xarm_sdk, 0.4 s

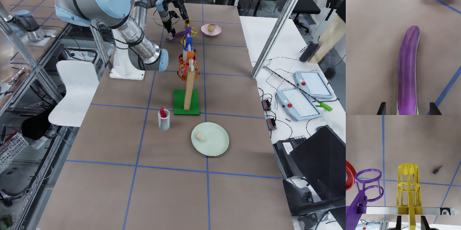R 430 107 360, 47 4 -88, -7 100 0, 35. L 303 437 55, 28 25 -93, 66 -75 0, 70. Camera 406 -1129 996, -2 57 -82, 100 7 2
right.set_servo_cartesian([430.3, 106.5, 359.9, 179.9, 28.3, -175.8])
right.set_gripper_position(337)
left.set_servo_cartesian([303.1, 437.2, 54.6, 179.9, -22.0, 41.7])
left.set_gripper_position(683)

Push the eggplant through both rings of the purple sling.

right.set_gripper_position(338)
left.set_servo_cartesian([314.9, 448.9, 18.5, 179.9, -22.0, 42.1])
left.set_gripper_position(292)
